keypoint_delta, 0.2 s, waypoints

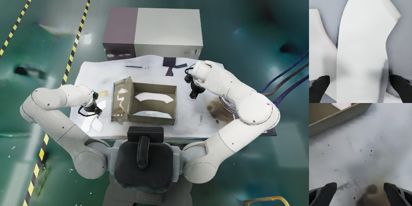R 242 949 553, 3 99 14, 51 -13 85, 59. L -394 1133 516, 0 100 0, 89 0 -46, 74. Camera 1150, 0 89 46, 100 0 0

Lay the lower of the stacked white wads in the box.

R500500500503499504498500497 L500500501495500503503500499
